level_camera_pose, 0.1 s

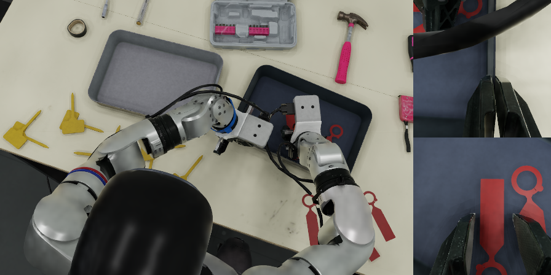R 189 909 312, -4 82 57, 100 1 6, 35. L 92 886 275, 52 84 -13, -42 12 -90, 3. Camera 925, 0 95 31, 100 0 0
R547727328496582557600501506035 L523722319552584487458512410003

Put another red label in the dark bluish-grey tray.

R547727328495582557600502506036 L523722319552584487458512410000
